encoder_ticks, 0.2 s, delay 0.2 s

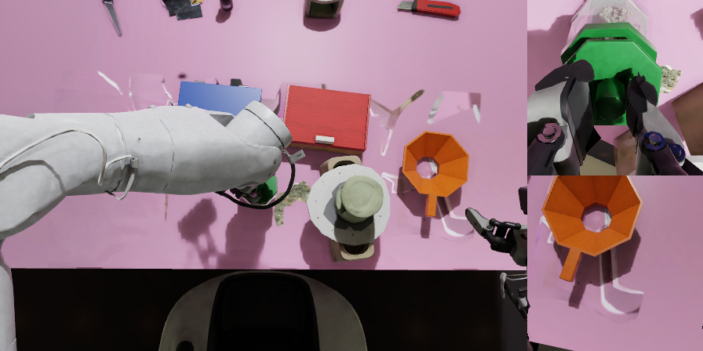R joints -139 -49 130 -132 -37 -6 38, 324 -386 184, 76 16 -63, 19 -98 -1, 119. L joints -16 -86 41 -86 -146 40 27, 365 20 92, -2 -2 -100, 75 -67 0, 18. Camera 229 3 925, 17 0 -98, 2 -100 0
470,1489,3522,546,1630,1976,2476,119,1861,1075,2516,1072,392,2505,2360,18

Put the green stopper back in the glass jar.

470,1489,3522,546,1630,1976,2476,120,1853,1049,2546,1081,378,2487,2356,6
